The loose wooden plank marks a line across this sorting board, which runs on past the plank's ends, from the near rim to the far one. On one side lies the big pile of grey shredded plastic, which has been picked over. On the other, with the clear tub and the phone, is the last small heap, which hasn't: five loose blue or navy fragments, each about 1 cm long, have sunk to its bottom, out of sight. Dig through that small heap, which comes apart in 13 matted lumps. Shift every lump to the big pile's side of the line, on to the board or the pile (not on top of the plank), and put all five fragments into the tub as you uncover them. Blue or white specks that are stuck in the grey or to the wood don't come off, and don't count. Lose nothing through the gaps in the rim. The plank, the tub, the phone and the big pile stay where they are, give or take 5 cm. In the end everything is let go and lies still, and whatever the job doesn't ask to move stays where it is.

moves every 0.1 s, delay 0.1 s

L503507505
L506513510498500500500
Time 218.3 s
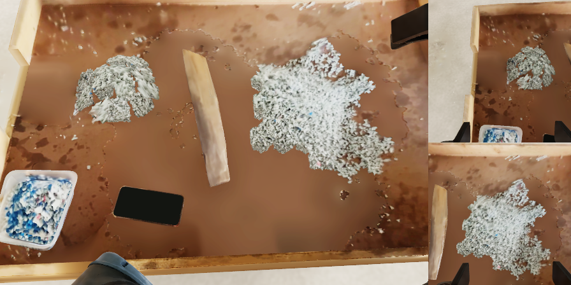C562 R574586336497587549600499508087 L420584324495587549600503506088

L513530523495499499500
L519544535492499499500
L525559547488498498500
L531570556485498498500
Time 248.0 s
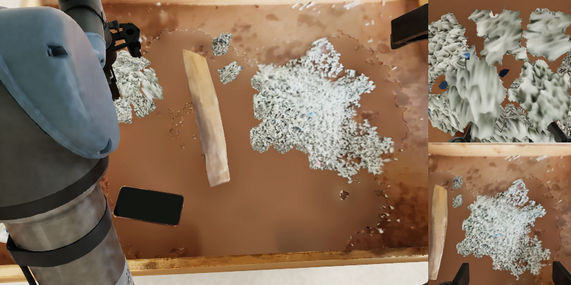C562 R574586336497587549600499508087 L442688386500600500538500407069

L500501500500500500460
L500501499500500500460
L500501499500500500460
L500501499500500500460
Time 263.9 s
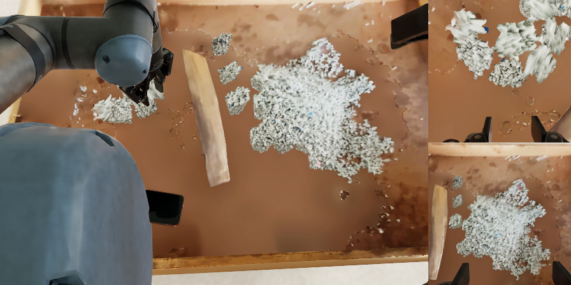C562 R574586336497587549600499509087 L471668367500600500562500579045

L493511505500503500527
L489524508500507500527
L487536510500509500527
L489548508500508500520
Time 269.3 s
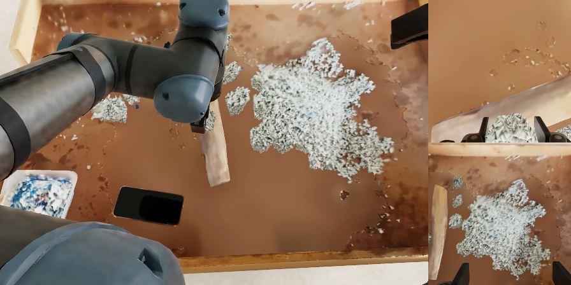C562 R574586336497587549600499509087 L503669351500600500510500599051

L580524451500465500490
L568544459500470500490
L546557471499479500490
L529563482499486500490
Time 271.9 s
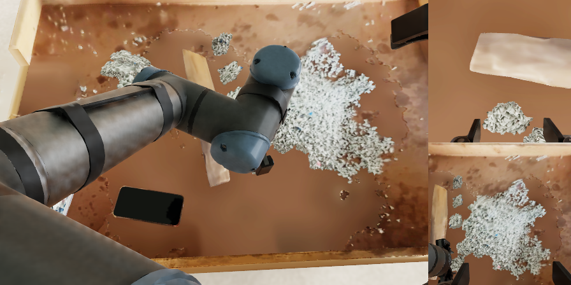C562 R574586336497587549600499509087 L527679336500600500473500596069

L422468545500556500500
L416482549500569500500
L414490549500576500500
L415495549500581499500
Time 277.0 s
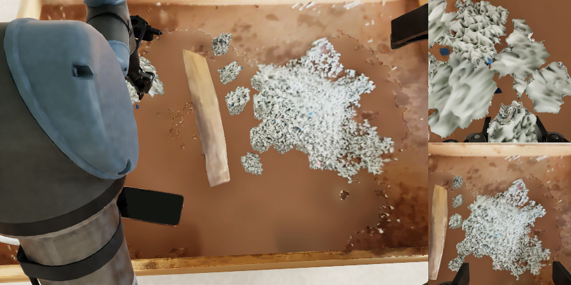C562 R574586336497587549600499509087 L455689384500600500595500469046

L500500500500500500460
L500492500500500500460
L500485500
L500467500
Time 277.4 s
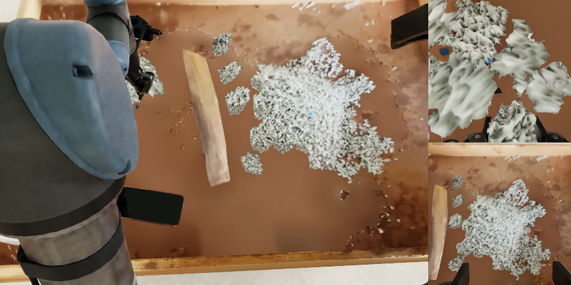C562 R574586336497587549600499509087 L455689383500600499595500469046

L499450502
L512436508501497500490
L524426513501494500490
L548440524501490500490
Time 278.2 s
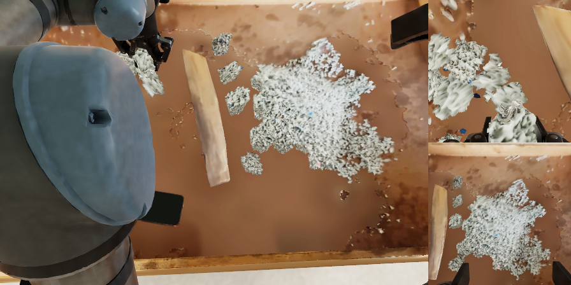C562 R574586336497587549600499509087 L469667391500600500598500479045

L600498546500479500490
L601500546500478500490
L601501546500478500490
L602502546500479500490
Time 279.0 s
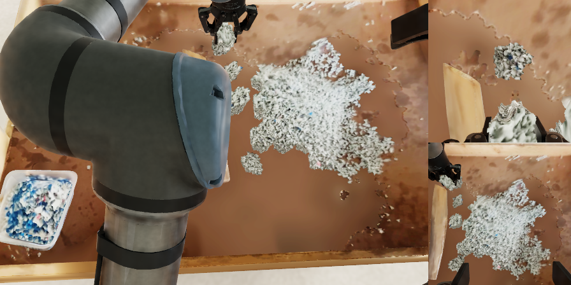C562 R574586336497587549600499509087 L516669413500600499599500513045

L534562514500493500490
L519555508501496500490
L509545504
L504530502
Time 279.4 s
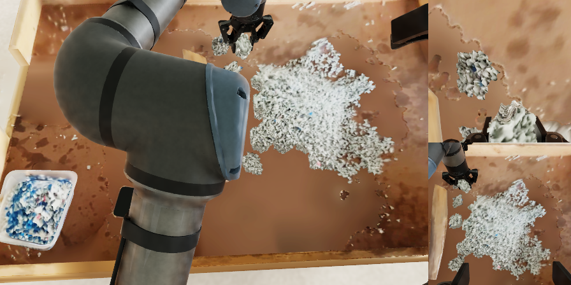C562 R574586336497587549600499509087 L527682418500600499598500520045

L502519500
L501510500
L500505500
hold
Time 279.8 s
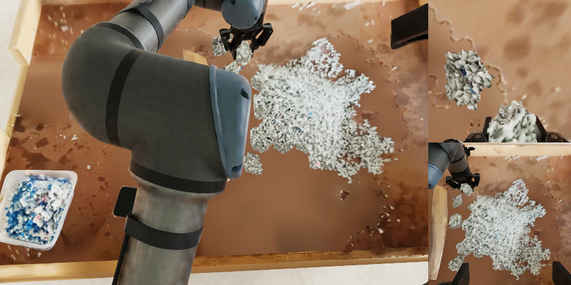C562 R574586336497587549600499509087 L528688418500600500598500521045

hold
hold
hold
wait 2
L500498500499500500518
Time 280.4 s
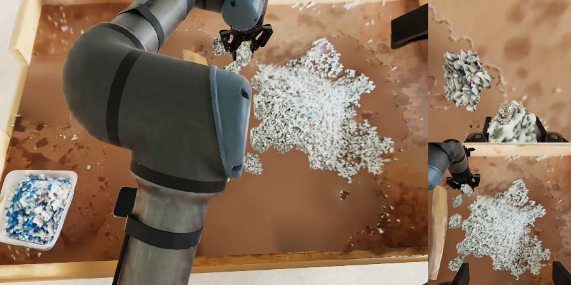C562 R574586336497587549600499509087 L528689418500600500598500521045

L500497500500500500518
L500489501500500500518
L500482501500500500518
L498462500500500499518
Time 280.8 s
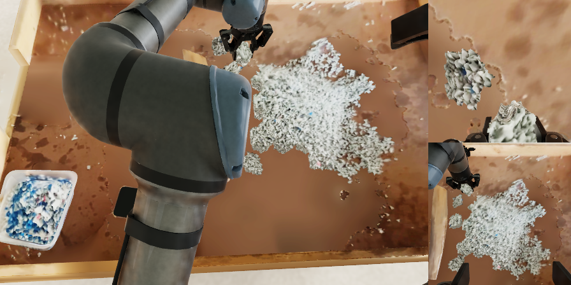C562 R574586336497587549600499509087 L527688418500600499598500521051

L497442499501500499506
L477439486501501499500
L458442473501502500500
L437458460500504500500
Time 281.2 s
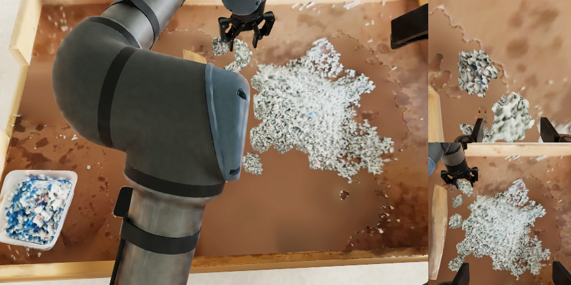C562 R574586336497587549600499509087 L526677417500600500598500520063

L422473450500505500500
L413484445500506500500
L409491441501507500500
L407495439501508500500
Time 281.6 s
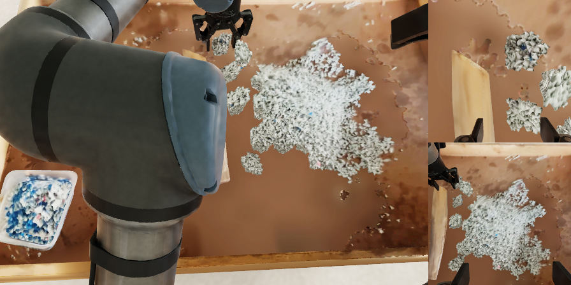C562 R574586336497587549600499509087 L508669406500600499599500517063

L407497438501509500500
L406498438501509500500
L406499438500509500500
L406499438500509500500
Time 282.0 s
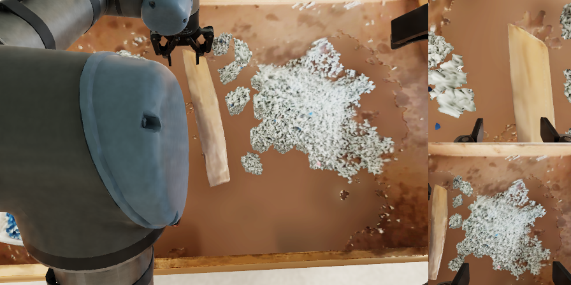C562 R574586336497587549600499509087 L485668391500600499600500510063

L406499438500508500500
L411499441501507500500
L415498444501506500500
L431499454501505500500
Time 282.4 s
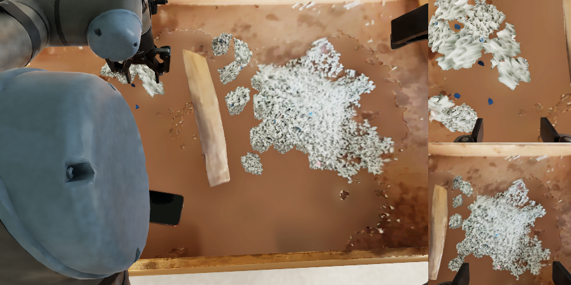C562 R574586336497587549600499509087 L463668377500600499600500503063

L445499463501504500500
L464499476
L478499485
L488499492
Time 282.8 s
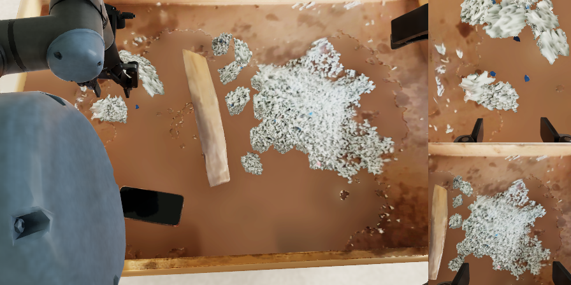C562 R574586336497587549600499509087 L448668367500600500600500499063

L494499497
L498500499
hold
hold
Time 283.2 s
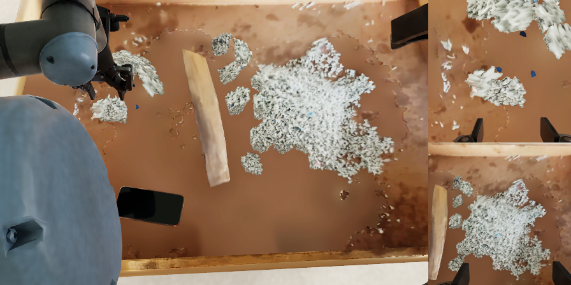C562 R574586336497587549600499509087 L446668366500600500600500499063

hold
hold
hold
hold
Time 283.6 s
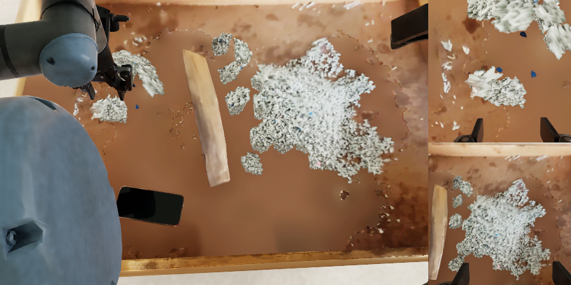C562 R574586336497587549600499509087 L446668366500600500600500499063

L500506503499500500507
L500512505499500500507
L500526511499500500507
L500537515500500500507
L500545514
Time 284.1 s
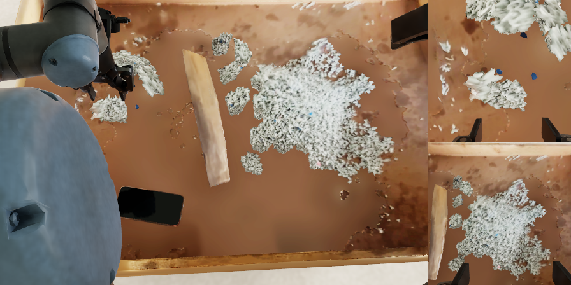C562 R574586336497587549600499509087 L446671367500600500600500499068

L500549511
L501545506
L501540503
L501534501
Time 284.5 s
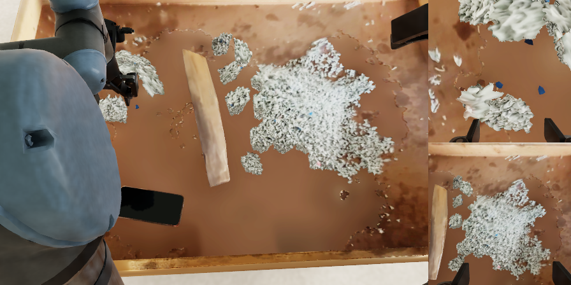C562 R574586336497587549600499509087 L446681370500600500600500499070

L500529500
L500521500
L500514500
L500508500
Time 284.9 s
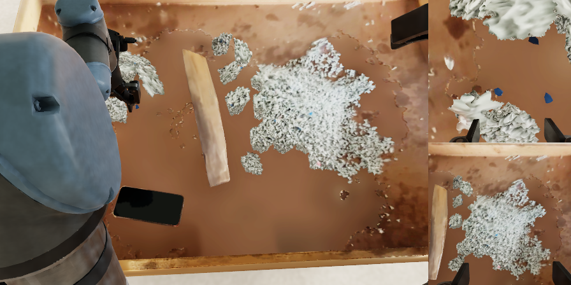C562 R574586336497587549600499509087 L446688370500600500600500499070

L500505499
L500503499
L500502499
hold
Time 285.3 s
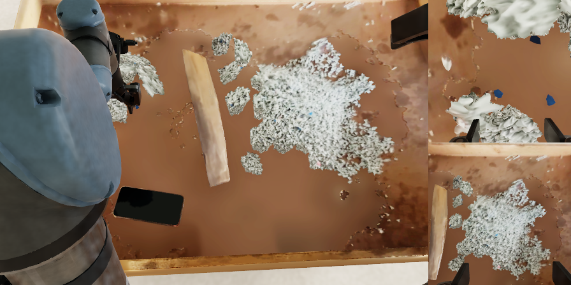C562 R574586336497587549600499509087 L446689370500600500600500499070

hold
hold
hold
L500500500500499500460
L500500500500499500460
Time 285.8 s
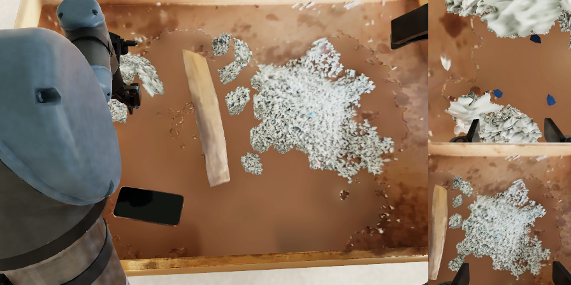C562 R574586336497587549600499509087 L446690370500600500600500499070

L500500500500500500460
hold
L500500500500500500460
L500500500500500500460
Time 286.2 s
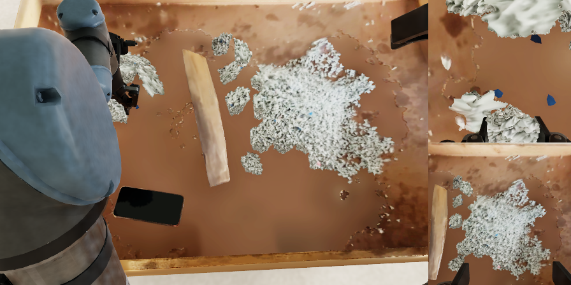C562 R574586336497587549600499509087 L446690370500600500600500499048

L500500500500500500460
L500500500500500500460
L500492500500500500460
L500485500
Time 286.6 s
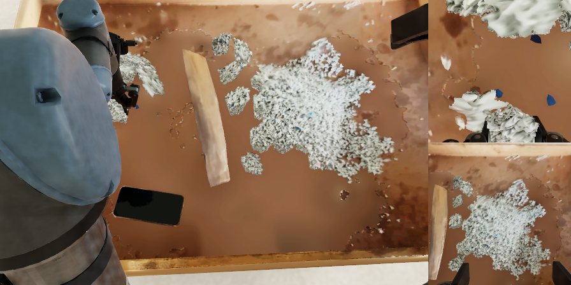C562 R574586336497587549600499509087 L446690370500600500600500499046

L501466500
L501450501
L519442490500498500490
L537439479500495500490
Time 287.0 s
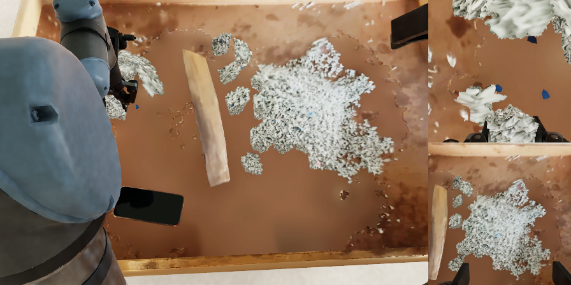C562 R574586336497587549600499509087 L447684370500600500600500499046

L559452466500492500490
L575466456500489500490
L586480449500487500490
L592488445500485500490
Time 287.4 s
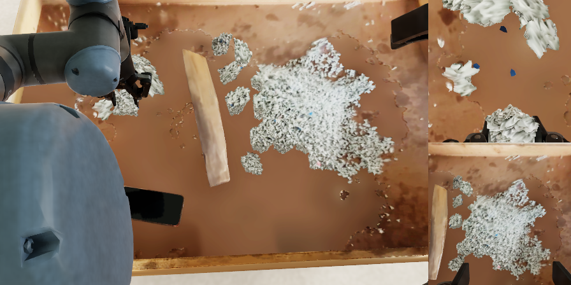C562 R574586336497587549600499509087 L459671363500600499600500505046

L594492443500483500490
L596494442501482500490
L596495441501482500490
L596496441501481500490
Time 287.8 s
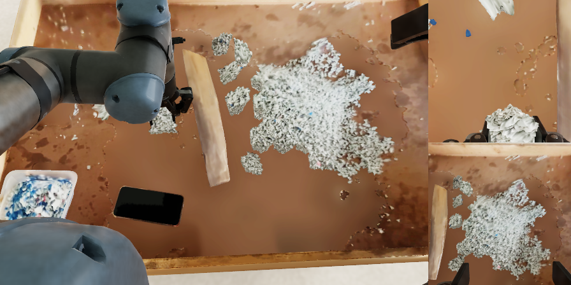C562 R574586336497587549600499509087 L481669350500600499598500519046

L596496441501482500490
L596496441500482500490
L597497441500483500490
L597497441500483500490
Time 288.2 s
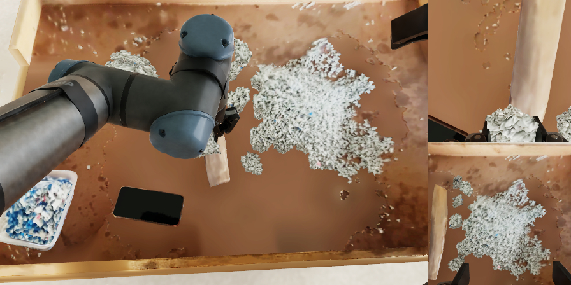C562 R574586336497587549600499509087 L505669336500600500594500534046

L587516448500485500490
L576536454500487500490
L553551468500491500490
L534561479500494500490
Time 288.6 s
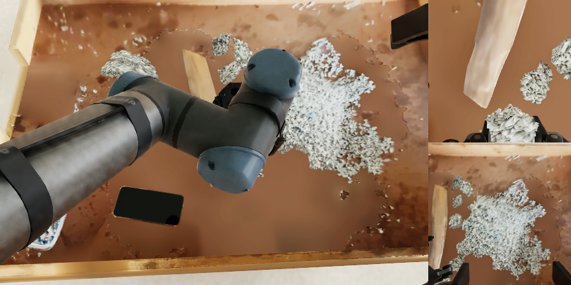C562 R574586336497587549600499509087 L526672323500600500589500546046

L518555488500497500490
L509546494
L504531497
L502519498
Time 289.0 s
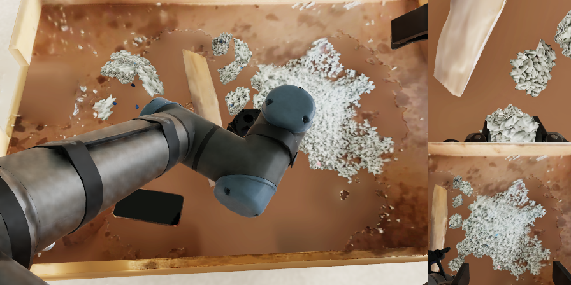C562 R574586336497587549600499509087 L532685319500600500587500549046

L501510499
L501505499
L501502500
hold
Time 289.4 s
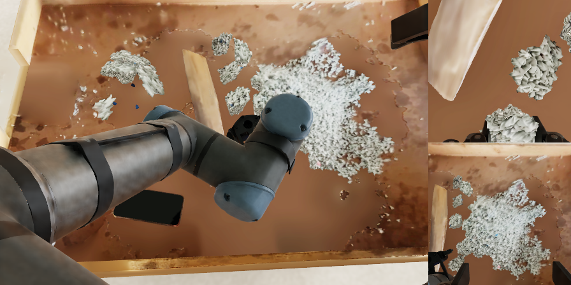C562 R574586336497587549600499509087 L532689319500600500587500549046

hold
hold
hold
hold
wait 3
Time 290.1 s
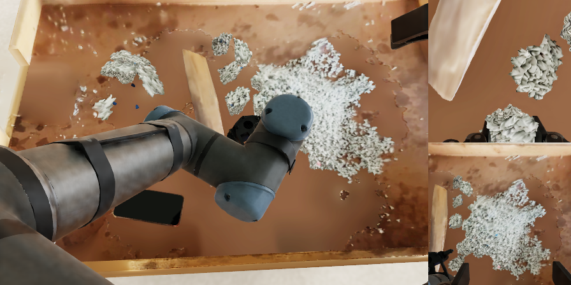C562 R574586336497587549600499509087 L533689319500600500587500549046

hold
hold
L500500500500500500518
L500499500500500500518
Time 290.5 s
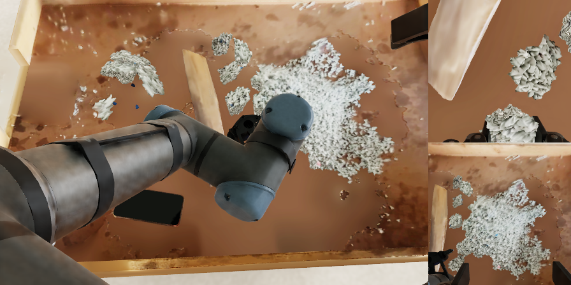C562 R574586336497587549600499509087 L533688319500600500587500549046

L500492500500500500518
L500485500500500500518
L497467501500500500518
L495451503500500500506
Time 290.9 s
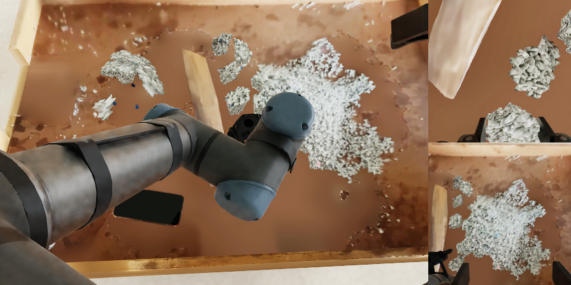C562 R574586336497587549600499509087 L533687319500600500587500549061

L476448516500501500500
L458451529500503500500
L440463542500505500500
L428475551500506500500
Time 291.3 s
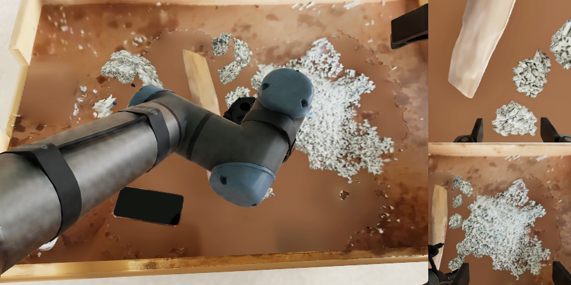C562 R574586336497587549600499509087 L528675323500600500588500548064

L420485556500508500500
L416491559500509500500
L414494560500510500500
L413495560500510500500
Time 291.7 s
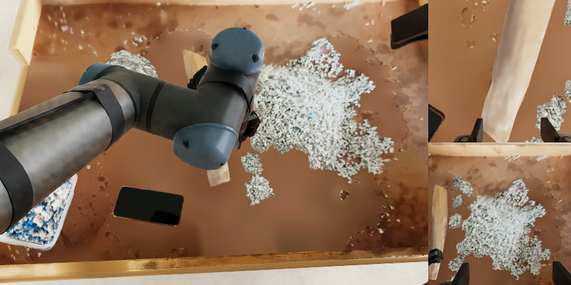C562 R574586336497587549600499509087 L510670336500600500590500543064

L413496560500510500500
L413497560500510500500
L412497560500510500500
L412497561500510500500
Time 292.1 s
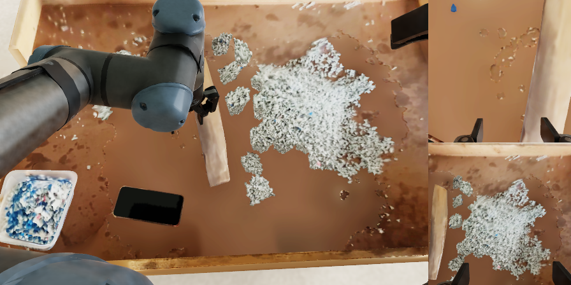C562 R574586336497587549600499509087 L489669351500600500594500535064

L417497557500509500500
L422497554500508500500
L437498543500506500500
L450499534500504500500
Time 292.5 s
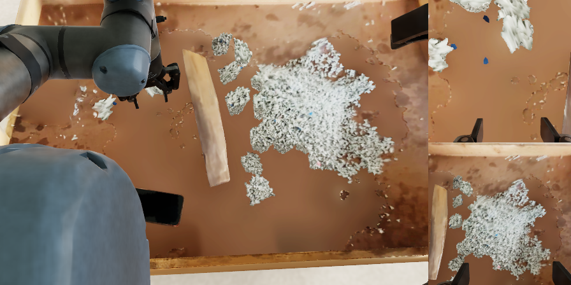C562 R574586336497587549600499509087 L469668365500600500596500528064

L467500522
L480501513
L489501507
L495501503
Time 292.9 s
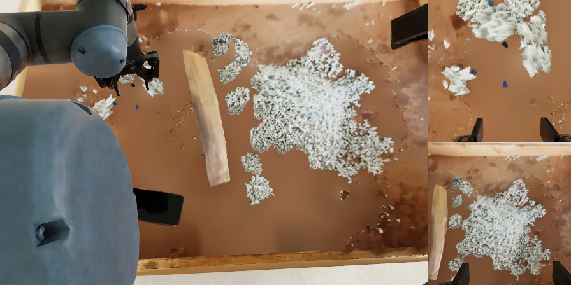C562 R574586336497587549600499509087 L460667371500600501597500525064

L498501501
hold
hold
L502500499
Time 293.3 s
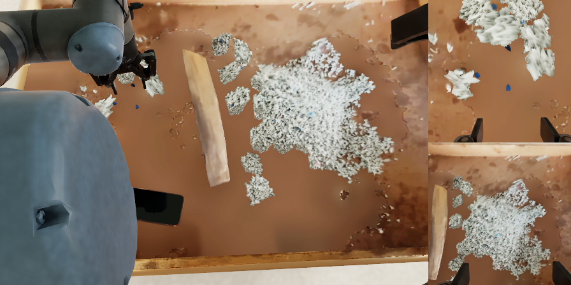C562 R574586336497587549600499509087 L458668372500600500597500525064

L502500499
hold
hold
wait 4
L499506503500500500465
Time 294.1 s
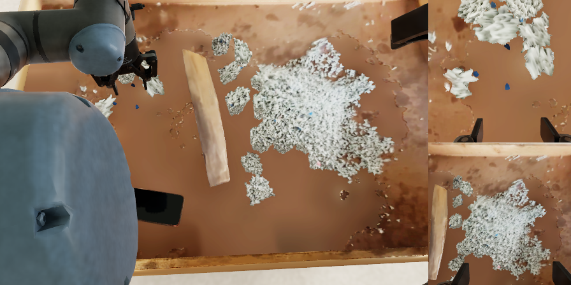C562 R574586336497587549600499509087 L459668372500600500597500525064

L498513506500500500465
L498528511500500500465
L497542515
L497553514499500500472
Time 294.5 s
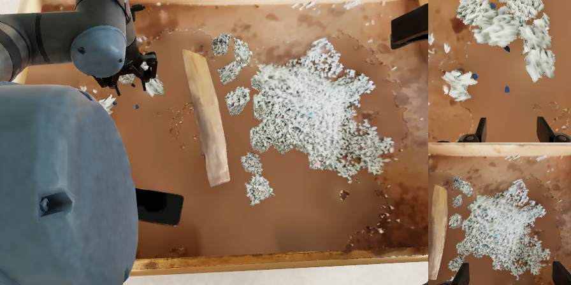C562 R574586336497587549600499509087 L459670373500600500597500525049

L497559511499500500487
L498554507
L499547503
L499537501
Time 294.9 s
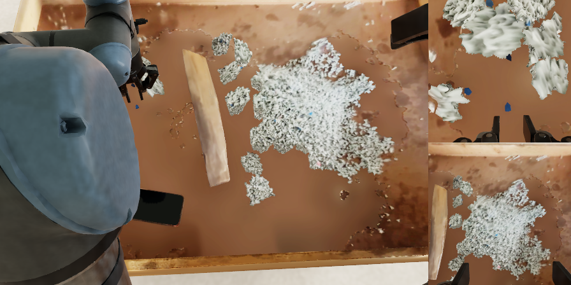C562 R574586336497587549600499509087 L458683376500600500597500525028

L499530500
L499520500
L499513500
L499508500
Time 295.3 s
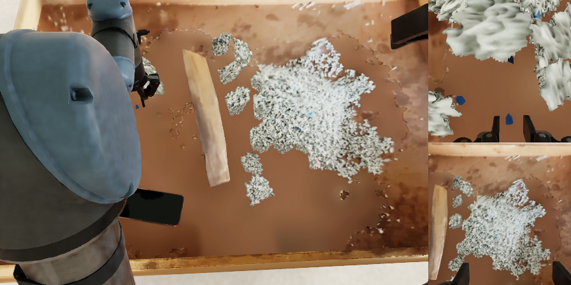C562 R574586336497587549600499509087 L458690376500600500597500525028

L499505500
L499503500
L499502500
hold
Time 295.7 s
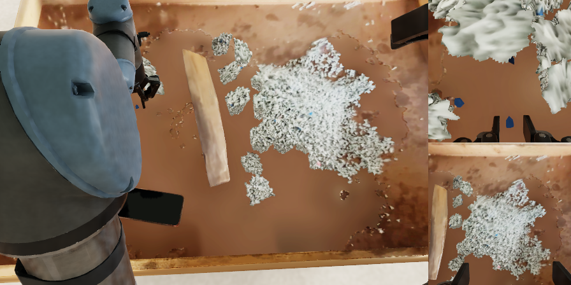C562 R574586336497587549600499509087 L458692376500600500597500525028

hold
hold
hold
L500500500500499500472
L500501500500499500472
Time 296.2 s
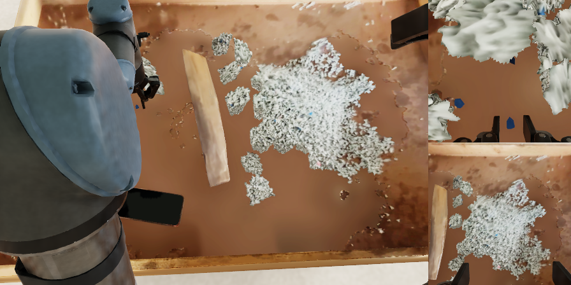C562 R574586336497587549600499509087 L458692376500600500597500525028

L500501500500499500472
hold
L500501499500499500479
L501498499500500500493
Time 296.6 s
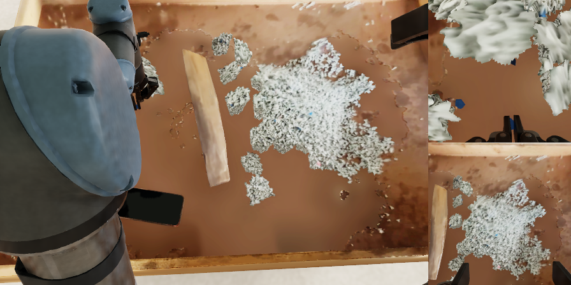C562 R574586336497587549600499509087 L458692376500600500597500526007

L501498499500500500493
L501498499500500500493
L501498499
L501498499
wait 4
L500491500
L500484500
L500463501
L500445502
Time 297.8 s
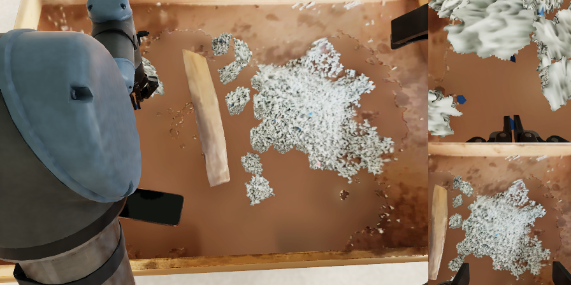C562 R574586336497587549600499509087 L458690375500600500597500526007

L491433488
L481427474
L466444451
L454463433
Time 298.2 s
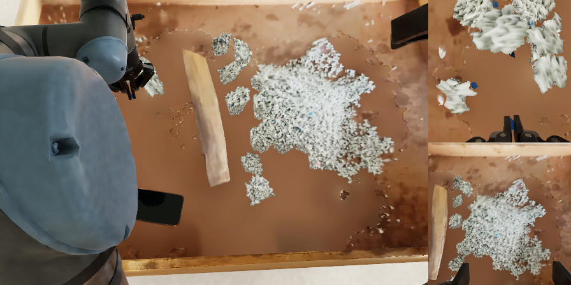C562 R574586336497587549600499509087 L456675373500600500597500526007

L446481419
L442493412
L439499408
L438502407
